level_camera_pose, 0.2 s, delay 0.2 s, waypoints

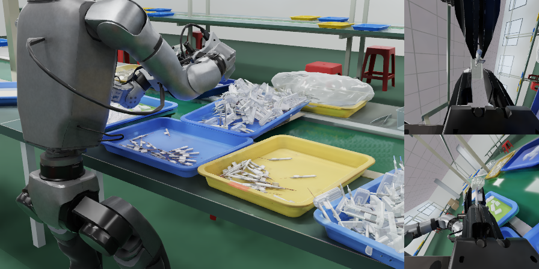R -64 197 1233, -63 1 78, 53 74 42, 4. L -79 186 1272, 70 -63 33, 47 76 45, 20. Camera 395, 0 32 95, 100 0 0
R484549558437501578553574542004 L480546568570437533547576545020

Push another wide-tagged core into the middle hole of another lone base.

R485548561437501578553574542000 L480547568570437533547576544000
